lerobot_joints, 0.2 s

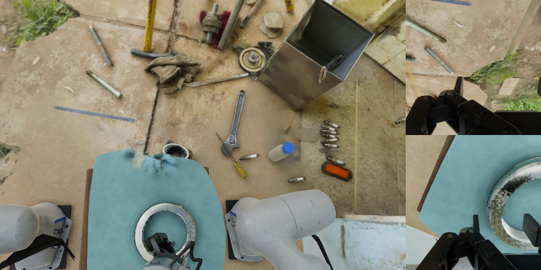R joints 14 -82 41 -130 37 57 102, -68 -88 406, 8 -16 -98, 86 50 -1, 56. L joints 1 -63 7 -161 4 126 5, 348 411 388, 48 0 -88, 2 100 1, 88. Camera 27 -78 1029, 27 -11 -96, -3 -99 11
{"right_j1.pos": 13.9, "right_j2.pos": -82.3, "right_j3.pos": 41.2, "right_j4.pos": -129.8, "right_j5.pos": 37.1, "right_j6.pos": 56.6, "right_j7.pos": 102.0, "right_grip.pos": 64, "left_j1.pos": 1.4, "left_j2.pos": -63.4, "left_j3.pos": 7.3, "left_j4.pos": -161.0, "left_j5.pos": 3.7, "left_j6.pos": 126.3, "left_j7.pos": 5.2, "left_grip.pos": 100}

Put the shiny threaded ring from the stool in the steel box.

{"right_j1.pos": 16.1, "right_j2.pos": -82.9, "right_j3.pos": 41.9, "right_j4.pos": -131.9, "right_j5.pos": 37.4, "right_j6.pos": 58.2, "right_j7.pos": 103.3, "right_grip.pos": 64, "left_j1.pos": 1.4, "left_j2.pos": -63.4, "left_j3.pos": 7.3, "left_j4.pos": -161.0, "left_j5.pos": 3.7, "left_j6.pos": 126.3, "left_j7.pos": 5.2, "left_grip.pos": 100}
